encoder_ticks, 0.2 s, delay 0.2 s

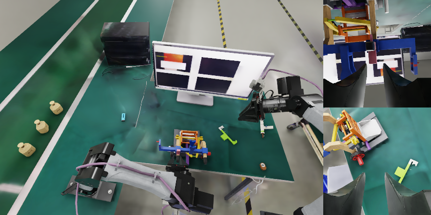R joints 18 101 91 -44 -50 -24, 354 -179 232, 13 85 -52, 89 -33 -32, 30. L joints -92 113 94 -80 -45 83, 130 68 183, 71 8 -70, -4 100 7, 24. Camera -141 80 869, 60 11 -79, 18 -98 0
2249,3196,3080,1552,1476,1773,30,999,3339,3121,1141,1541,2995,24

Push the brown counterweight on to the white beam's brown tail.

2245,3193,3016,1535,1606,1849,34,892,3371,3062,1111,1512,2927,24
